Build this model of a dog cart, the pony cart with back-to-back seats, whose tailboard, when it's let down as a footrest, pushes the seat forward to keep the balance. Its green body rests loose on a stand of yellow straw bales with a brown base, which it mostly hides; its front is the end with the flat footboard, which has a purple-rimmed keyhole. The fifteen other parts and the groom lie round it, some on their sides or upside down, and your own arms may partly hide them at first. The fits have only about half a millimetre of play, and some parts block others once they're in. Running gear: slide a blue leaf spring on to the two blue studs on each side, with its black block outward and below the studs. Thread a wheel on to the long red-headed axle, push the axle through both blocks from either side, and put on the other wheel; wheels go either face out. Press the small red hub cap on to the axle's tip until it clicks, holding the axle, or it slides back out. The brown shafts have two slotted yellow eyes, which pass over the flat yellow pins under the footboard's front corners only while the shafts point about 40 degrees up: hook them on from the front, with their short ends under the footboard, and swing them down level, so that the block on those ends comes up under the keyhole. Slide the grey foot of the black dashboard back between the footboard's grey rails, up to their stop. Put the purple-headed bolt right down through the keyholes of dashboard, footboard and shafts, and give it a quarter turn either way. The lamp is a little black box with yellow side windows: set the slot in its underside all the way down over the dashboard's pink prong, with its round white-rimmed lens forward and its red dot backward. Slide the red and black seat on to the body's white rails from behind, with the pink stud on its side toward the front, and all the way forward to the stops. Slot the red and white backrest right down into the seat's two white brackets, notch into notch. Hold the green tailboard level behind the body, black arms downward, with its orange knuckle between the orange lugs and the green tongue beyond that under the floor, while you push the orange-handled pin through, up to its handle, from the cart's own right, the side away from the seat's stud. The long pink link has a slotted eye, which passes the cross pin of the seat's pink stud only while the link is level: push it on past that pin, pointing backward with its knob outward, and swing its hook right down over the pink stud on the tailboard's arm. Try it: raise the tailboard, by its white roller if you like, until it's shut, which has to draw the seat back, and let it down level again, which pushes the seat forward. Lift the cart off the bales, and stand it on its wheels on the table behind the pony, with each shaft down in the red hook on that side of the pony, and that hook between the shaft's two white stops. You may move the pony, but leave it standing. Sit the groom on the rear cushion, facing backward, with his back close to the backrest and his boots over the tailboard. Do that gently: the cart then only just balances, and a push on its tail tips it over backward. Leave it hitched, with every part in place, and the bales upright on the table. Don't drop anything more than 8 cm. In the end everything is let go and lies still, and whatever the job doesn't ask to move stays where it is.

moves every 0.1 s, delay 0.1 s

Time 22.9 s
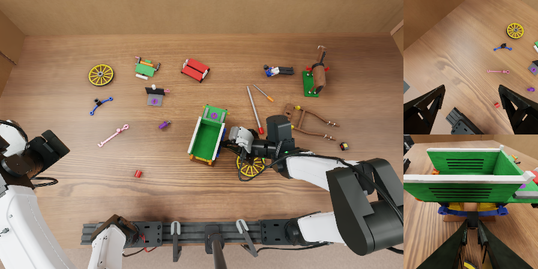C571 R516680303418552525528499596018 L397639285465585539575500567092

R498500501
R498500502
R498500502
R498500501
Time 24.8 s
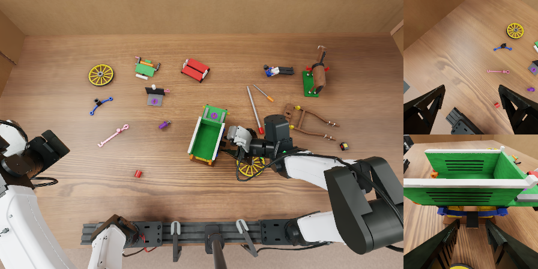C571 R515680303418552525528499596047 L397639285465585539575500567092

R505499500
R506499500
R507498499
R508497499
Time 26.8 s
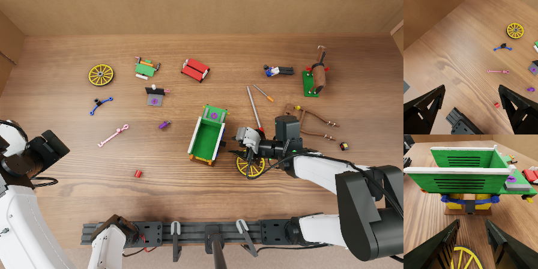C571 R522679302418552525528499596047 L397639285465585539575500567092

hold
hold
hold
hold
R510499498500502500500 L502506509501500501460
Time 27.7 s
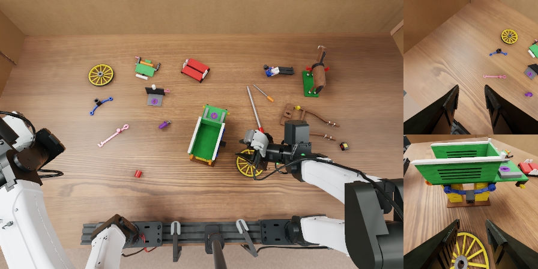C571 R527679300420553528534501594047 L397640291463582544576499565046

R520491498498511498500 L508530522499495501500
R520491499496513497500 L508529525500495502500
R522490501495515496500 L510532527500495501500
R523490504493517495500 L510533526500495501500
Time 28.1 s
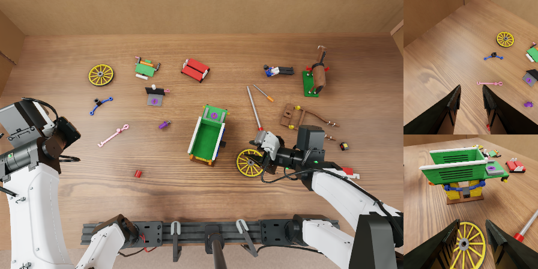C571 R535674298425554537545502589047 L401648304462580547576499565039

R522490505491517494500 L510532527500495502500
R521487509492517494500 L511531526500495503500
R522481515494518493500 L511531526500495503500
R523476520496518493500 L511531526500495503500
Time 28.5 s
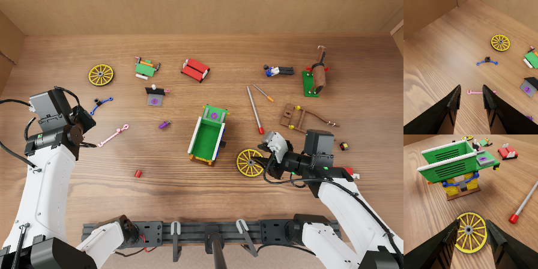C571 R539673295431561540556509582047 L404655315460577549576498565039

R523475519496518493500 L510531525500495503500
R523475518495519493500 L510531525500495503500
R523475517495519493500 L509531526500496503500
R523474518496519493500 L508529527500496504500
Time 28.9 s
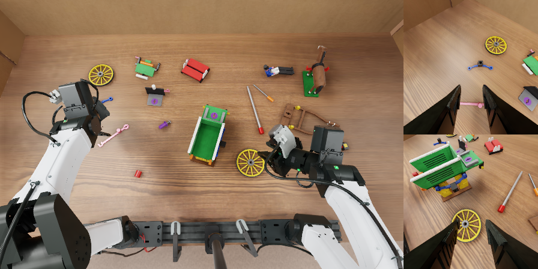C571 R545667297442568545570512571047 L408665327456574551574498567039

R524474518496520493500 L502529527501496504500
R525473517496521493500 L497526530502497504500
R525473516497520493500 L494522529503497504500
R528470516497523493500 L490522524502498503500
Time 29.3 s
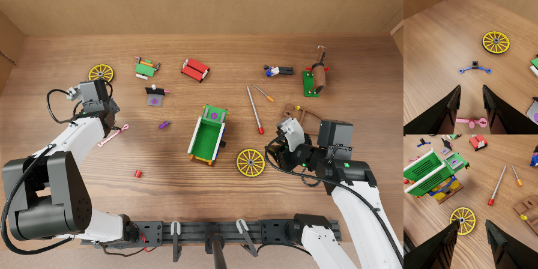C571 R550662300454575548581513558047 L409676336453573550573500568039

R531467515496525492500 L487522520501498502500
R534464516497528491500 L489514513
R536462516498529491500 L492505507
R538463514498530491500 L496498505
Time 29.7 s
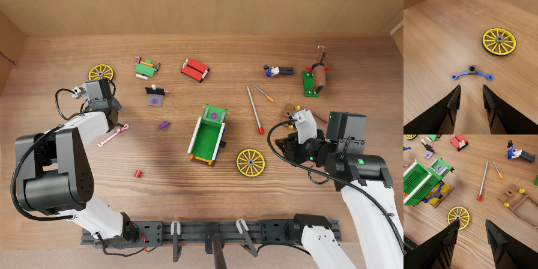C571 R555655301466580550590512542047 L407683341452572550572500569039

R537466513498529492500 L497496506
R531474512499523493500 L497496505
R528479511499521494500 L497497505
R526481509499519494500 L497498504
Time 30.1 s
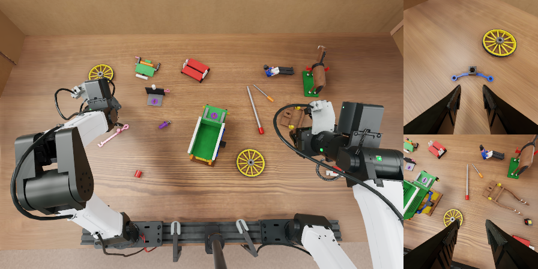C571 R564646304484584553598507517047 L406683341452572550572499570039

R524479509501518494500 L498500501
R522480509501516494500
R519483508501513495500
R517485508501511495500
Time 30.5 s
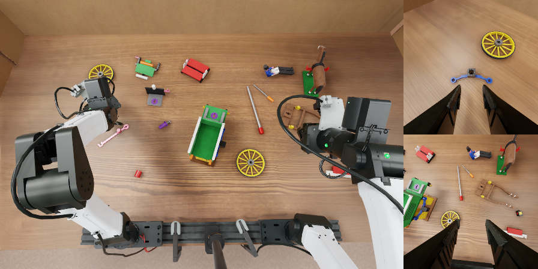C571 R568643304493585553600505506047 L406683342452571551572499569039

R517485507501511496500
R517485507501511496500
R517484507501511496500
R516484507501510495500
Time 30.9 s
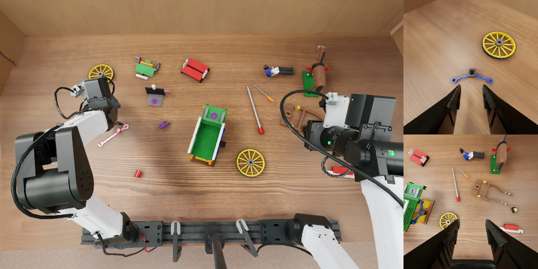C571 R571641305498585552600503498047 L406683342451571550572500570039

R514486507502508496500
R511488507502506496500
R510490507502505496500
R509490507502505497500
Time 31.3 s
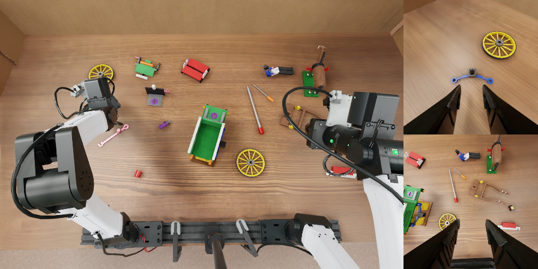C571 R572640305501585552600502494047 L406683342451571550572500570039

R508490507502505497500
R508490507502504497500
R507491505501503497500
R505495503501502498500
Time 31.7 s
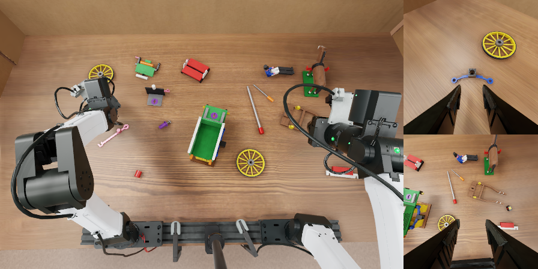C571 R574638306504585553600501492047 L406683342451571550572500570039

R503498501
hold
hold
hold
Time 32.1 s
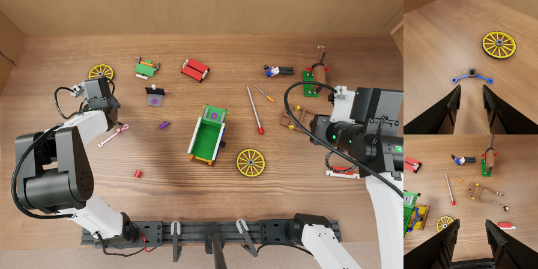C571 R575638307506585553600499490047 L406683342451571550572500570039

hold
L497505504
L494510508501501500500
L493514509
L495513508
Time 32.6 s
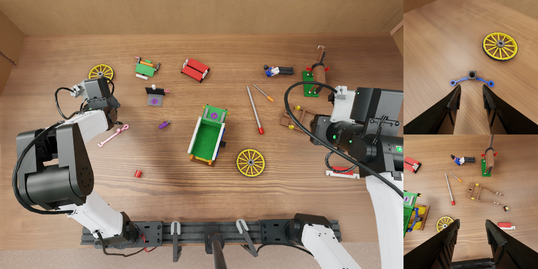C571 R575638307506585553599499490047 L404685343450570551571500570039

L497510509
L499504508
L500503507
L500504506
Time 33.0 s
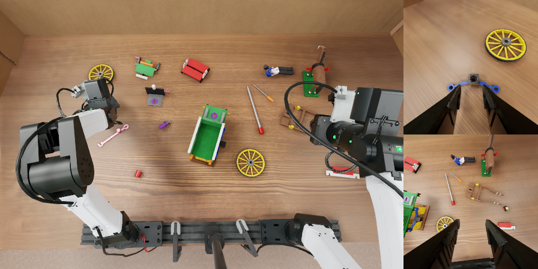C571 R575638307506585553599499490047 L402688345450571550571500570039

L499506507
L498508506
L499506506
L500503505
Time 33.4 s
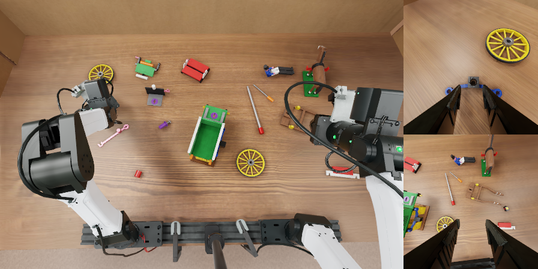C571 R575638307506585553599499490047 L401691346450571550571500570039

L502501504
L502499504
L502500503
L502500503
L502500503
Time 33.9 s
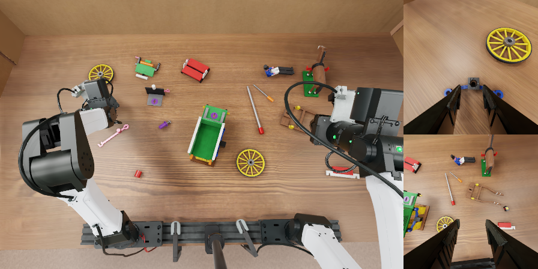C571 R575638307506585553599499490047 L401691346450571550571500570039

L502500503
L501500502
hold
hold
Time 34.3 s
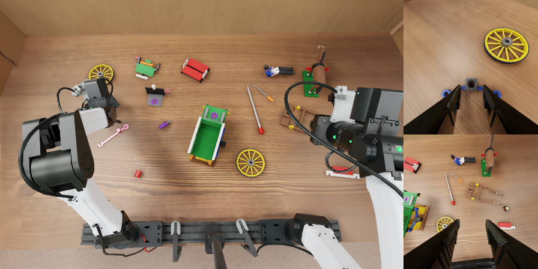C571 R575638307506585553599499490047 L401691347452571551572499569039

hold
L500500499500500501462
L500500499500500501462
L500500499499500500484
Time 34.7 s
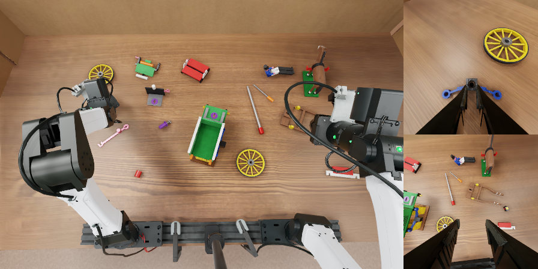C571 R575638307506585553599499490047 L401691348452571552573499569017

L500501499499500500484
L500501499499500500484
hold
hold
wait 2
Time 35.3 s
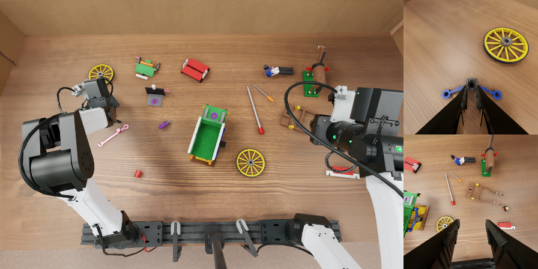C571 R575638307506585553599499490047 L401691347452571551573500569017

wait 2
L501489500
L501478500
L510465497499499496490
L519451495499498493490
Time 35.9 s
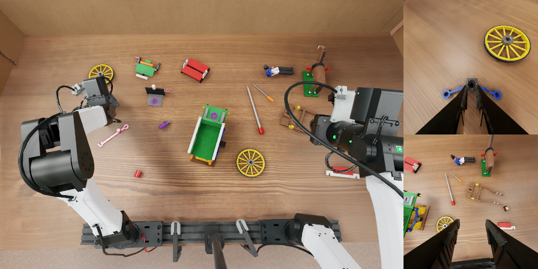C571 R575638307506585553599499490047 L402691346453574547573503569017

L528450498500496488490
L537454502502495485490
L541468500501493482490
L543480496499492480490
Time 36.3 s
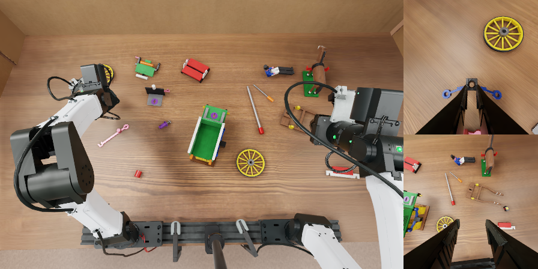C571 R575638307506585553599499490047 L409682341460585535571504571017

L542485496499491479490
L542488497499491478490
L543491496498491478490
L544495494496491477490
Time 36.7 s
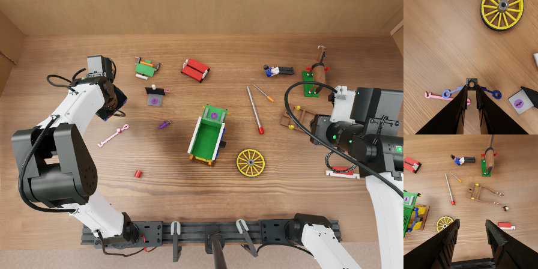C571 R575638307506585553599499490047 L419680337473593525566499575017

L545499493494491477490
L545503492492491477490
L545505490491492476490
L545505490490492476490
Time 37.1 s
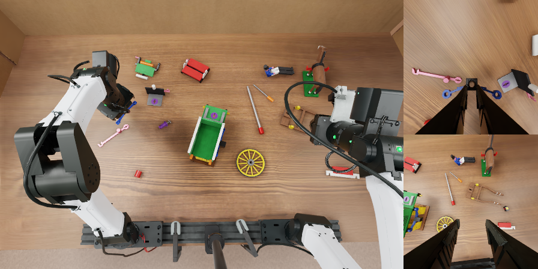C571 R575638307506585553599499490047 L430679334492599515559493581017

L544503489490492476490
L545502489490492477490
L546501488489492477490
L546500488489492476490
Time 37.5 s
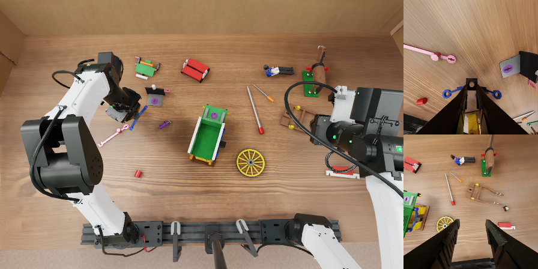C571 R575638307506585553599499490047 L442681328515599500550492586017

L546499488489492476490
L545498487488492476490
L547497487488492476490
L548496487488492476490
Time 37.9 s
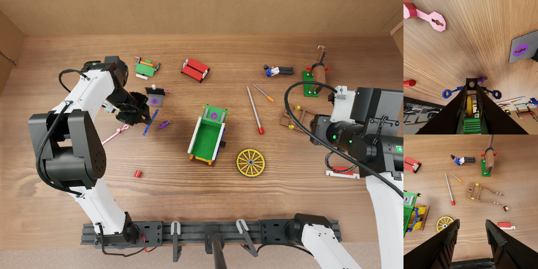C571 R575638307506585553599499490047 L451682324533594491543494590017

L551495485487492476490
L554494482486492476490
L542496484489493482490
L540498481489494485490
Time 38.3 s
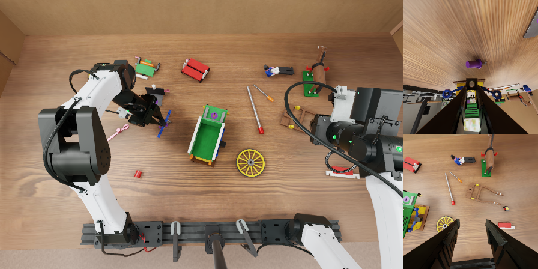C571 R575638307506585553599499490047 L464681322553584485536494593017

L538500480490495488490
L538500480491496489490
L534498480491496491490
L526496484492496493490
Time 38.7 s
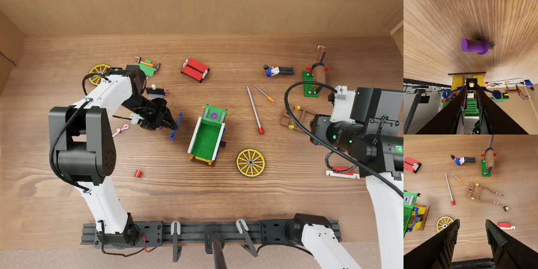C571 R575638307506585553599499490047 L475681318563576481533497595017

L522495486494496494490
L520495487496497495490
L518495486496498496490
L517493487497498497490
